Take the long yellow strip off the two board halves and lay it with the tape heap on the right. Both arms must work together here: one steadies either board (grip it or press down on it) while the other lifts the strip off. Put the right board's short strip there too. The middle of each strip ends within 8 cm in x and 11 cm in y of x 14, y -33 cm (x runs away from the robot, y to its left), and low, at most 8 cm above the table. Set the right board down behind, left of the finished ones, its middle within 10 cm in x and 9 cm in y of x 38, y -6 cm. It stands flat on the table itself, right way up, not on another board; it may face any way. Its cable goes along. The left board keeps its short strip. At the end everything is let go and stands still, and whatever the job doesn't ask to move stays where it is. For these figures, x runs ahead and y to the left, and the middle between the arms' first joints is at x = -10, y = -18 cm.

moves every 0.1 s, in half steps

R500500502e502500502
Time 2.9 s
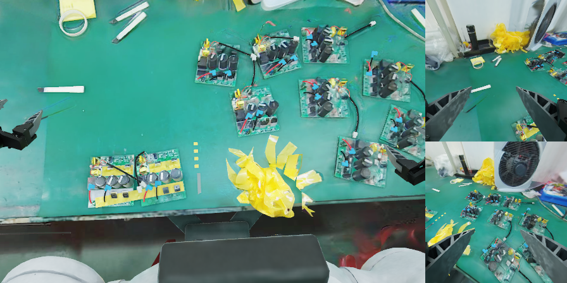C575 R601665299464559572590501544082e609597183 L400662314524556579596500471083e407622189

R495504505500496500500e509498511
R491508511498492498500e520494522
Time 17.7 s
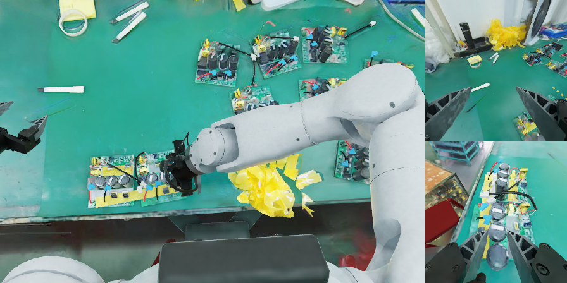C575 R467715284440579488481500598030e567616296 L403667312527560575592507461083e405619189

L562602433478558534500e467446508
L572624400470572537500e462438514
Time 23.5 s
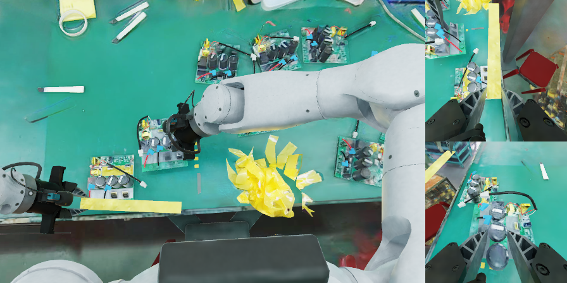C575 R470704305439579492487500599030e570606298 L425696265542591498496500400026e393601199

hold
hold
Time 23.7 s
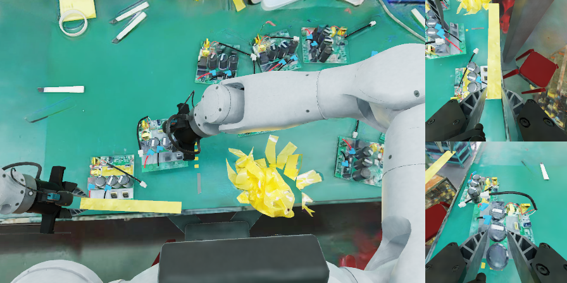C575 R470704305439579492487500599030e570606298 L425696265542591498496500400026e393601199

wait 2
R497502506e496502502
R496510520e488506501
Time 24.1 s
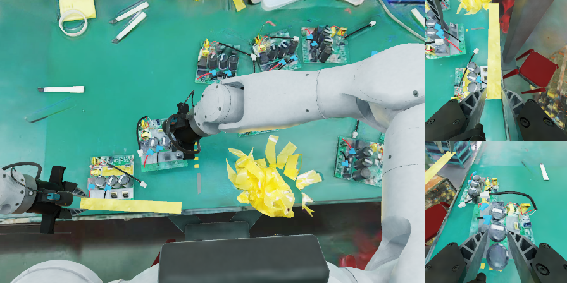C575 R469704306439579492487500599030e570607298 L425696265542591498496500400026e393601199

R495520540500502498490e478512501
R494530556498504498490e470520501
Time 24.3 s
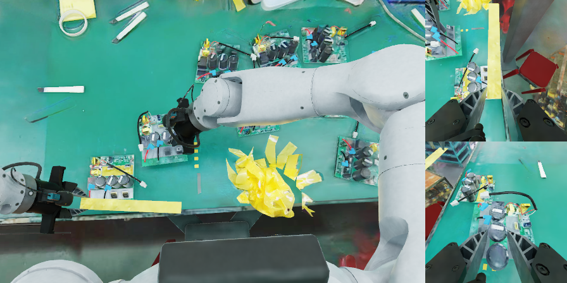C575 R469706311439579492487501599030e567608299 L425696265542591498496500400026e393601199

R492532566498506500490e464524498
R491532574500508500490e460526497
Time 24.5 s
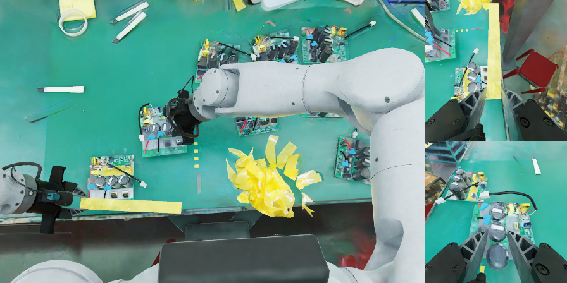C575 R469709318439579493490501599030e564610298 L425696265542591498496500400026e393601199

R494530572500506500490e458526495
R494524568502506500490e459526493
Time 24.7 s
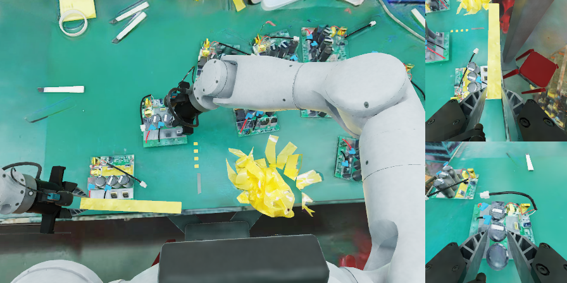C575 R469712325439579494492501600030e560613298 L425696265542591498496500400026e393601199

R495518562e461524491
R496514550500504502490e465522492
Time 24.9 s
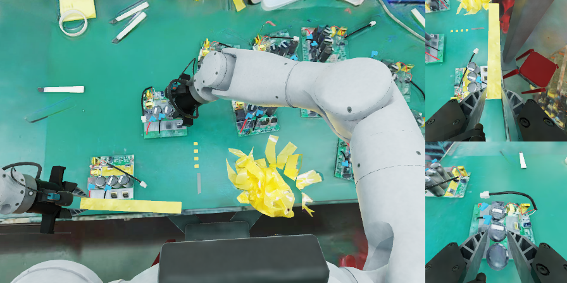C575 R468714332439579495493500600030e556615297 L425696265542591498496500400026e393601199

R498510538e473516493
R499508522e482510496
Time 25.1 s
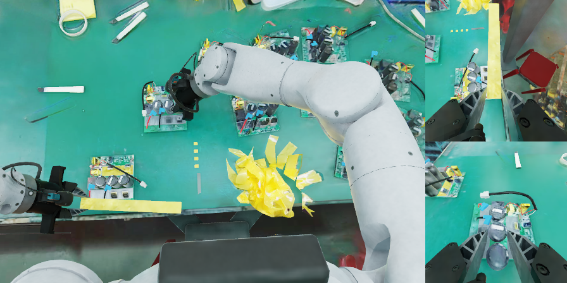C575 R468714335438579496494500600030e554616297 L425696265542591498496500400026e393601199

R499506506e494504497
hold
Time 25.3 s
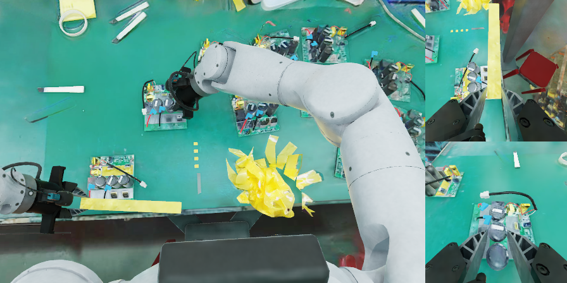C575 R468715336438579496494500600030e553616296 L425696265542591498496500400026e393601199

hold
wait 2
L502500502e500500502
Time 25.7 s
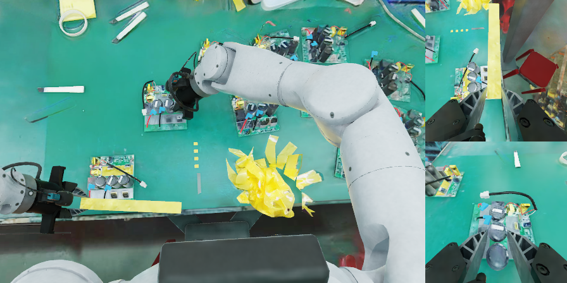C575 R468715335438579496494501600030e553617296 L425696266542591498496500400026e393601199

L509498505500502498500e495496509
L523496511501506494500e490490521
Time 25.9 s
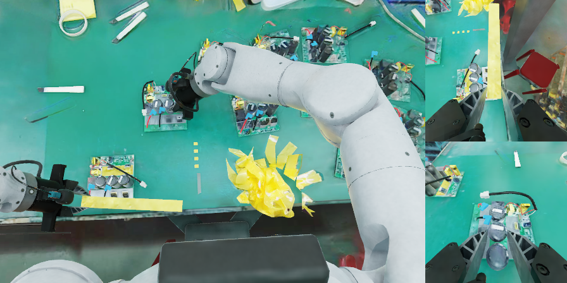C575 R468715335438579496494501600030e553617296 L427696267544590499495501400026e392600200

L535494514501508492500e486486533
L543490515501510490500e483482542
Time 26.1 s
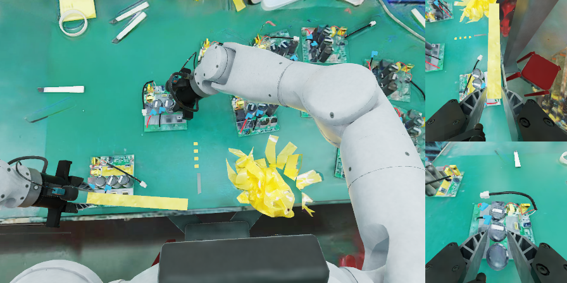C575 R468715335438579496494501600030e553617296 L430695269547588498493502400026e391599204

L552488516500514486500e482478554
L563488515498514484500e482474566
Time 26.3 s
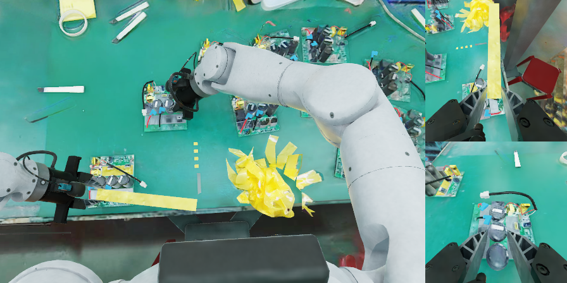C575 R468715335439579496494501600030e553617296 L437693271552585496488503401026e389597210

L568486518498514484500e483472575
L575484511496516483500e488470583
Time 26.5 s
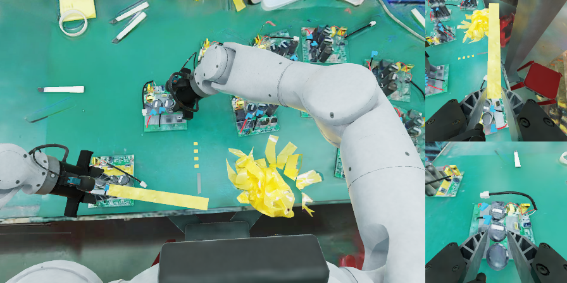C575 R468715335439579496494501600030e553617296 L445691274557582494484503401026e388594217

L579482509494514483500e493466592
L586484502490514481500e500466601
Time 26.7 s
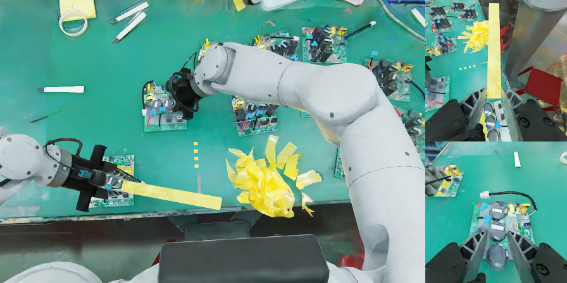C575 R468715335439579496494501600030e553617296 L454689275563577489480503402026e387590227

L591486497488512481500e509464610
L585488496487510486500e519464613
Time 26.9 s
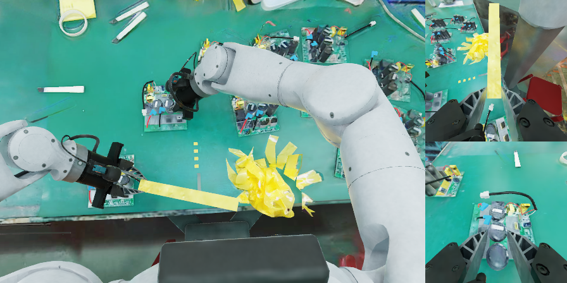C575 R468715335439579496494501600030e553617296 L463687275568572485478500402026e388587238

L586488492485508488500e531466614
L586492486483506488500e543468616
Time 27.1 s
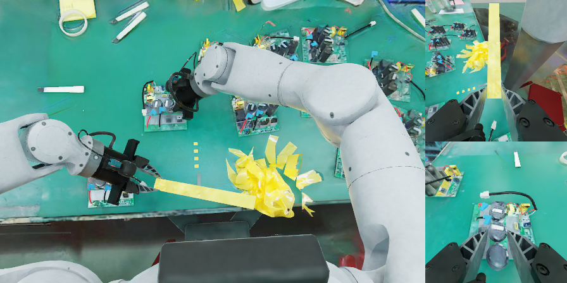C575 R468715335438579496494501600030e553617296 L473685275572567481477497403026e392583250

L581500481483504492500e555470615
L575508481480500496500e567474613
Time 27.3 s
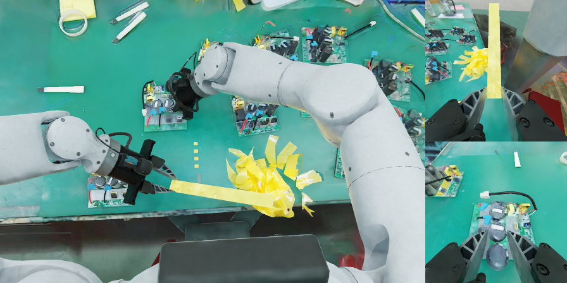C575 R468715335438579496494501600030e553617296 L482684275574563477477492403026e398580261

L569514480480498500500e578478608
L561522479483498506500e589482601
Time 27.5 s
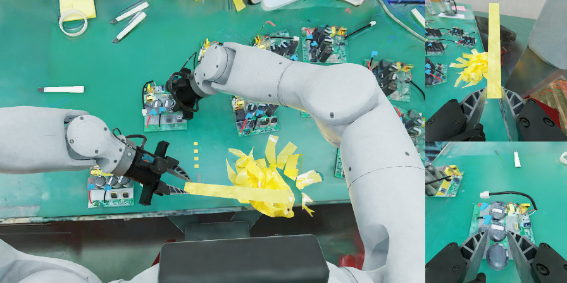C575 R468715335438579496494501600030e553617296 L489686274575562475480485403026e406578272

L555530480485496508500e600486592
L551536480486494513500e607490583
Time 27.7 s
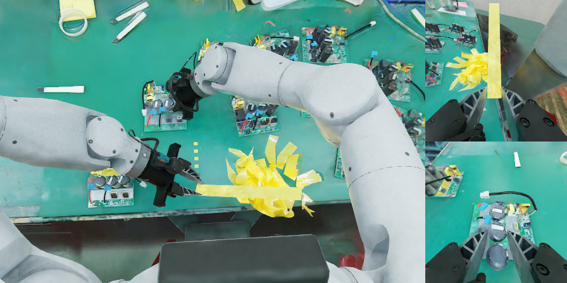C575 R468715335438579496494501600030e553617296 L495688273574562474484480403026e416577281

L538546482490492517500e614496572
L532548484494492517500e618498560
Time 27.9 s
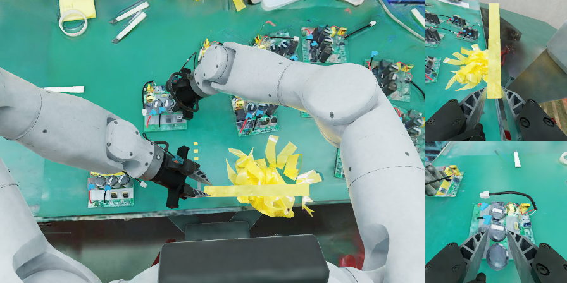C575 R468715335438579496494501600030e553617296 L500693273571566476489477403026e428576288

L524554485495494522500e621504548
L517556490499494522500e622506538
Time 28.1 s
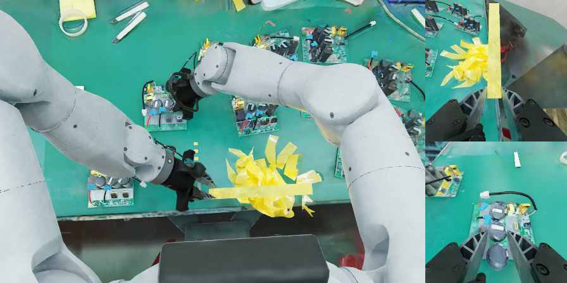C575 R468715335438579496494501600030e553617296 L503698272567571478495475403026e440576293

L511554495503494523500e620508526
L502554498507494523500e615510515
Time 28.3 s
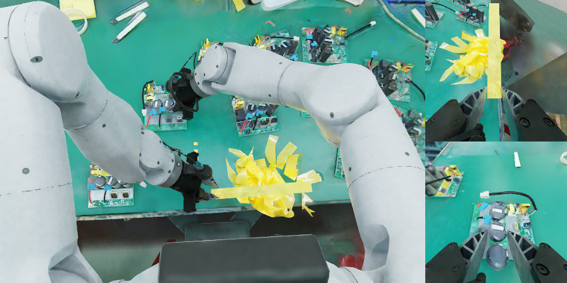C575 R468715335438579496494501600030e553617296 L504704273562576483501477403026e452577295

L500550504510494521500e610512505
L495546505510496521500e603514498
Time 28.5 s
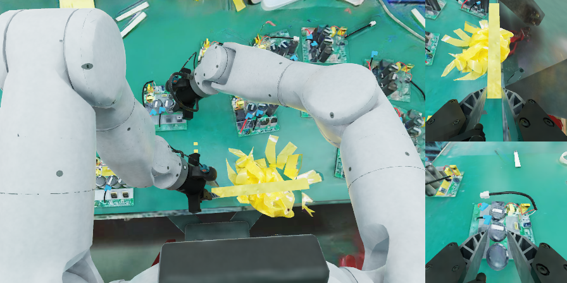C575 R468715335438579496494501600030e553617296 L504708274557582488506481402026e463578295

L495540509514498520500e594512491
L494534513514498516500e586514486
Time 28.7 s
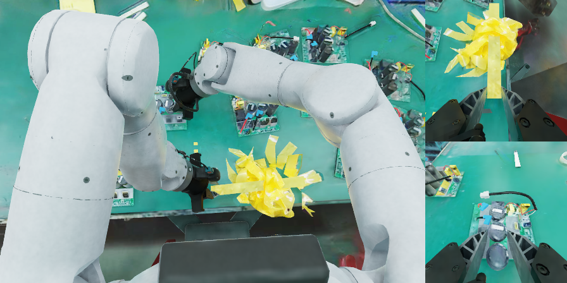C575 R468715335438579496494501600030e553617296 L503712276551586493509487401026e472579294

L493528511513498514500e577514483
L492524513515500514500e564512483
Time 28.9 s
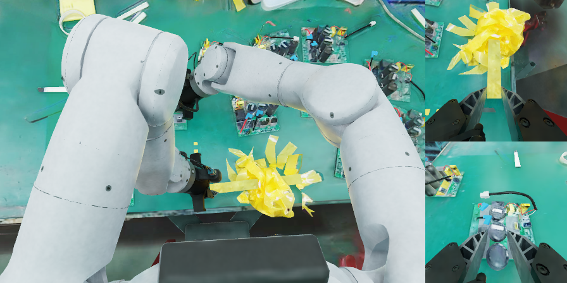C575 R468715335438579496494501600030e553617296 L503715278547588498510493401026e479580293

L497520512513500512500e552510484
L497514508509500509500e542508485
